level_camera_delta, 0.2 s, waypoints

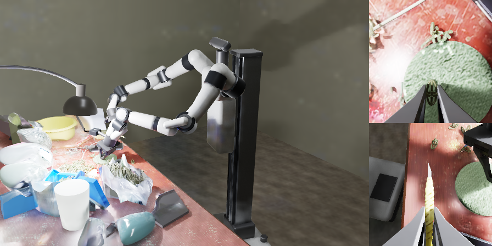R -318 732 1850, 37 73 -58, -85 0 -53, 10. L -384 799 1723, -41 88 24, 48 -1 88, 13. Base. Camera 824, 0 34 94, 100 0 0

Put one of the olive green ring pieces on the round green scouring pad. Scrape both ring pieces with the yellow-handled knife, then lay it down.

R500500500500500500490 L500501500500500500487
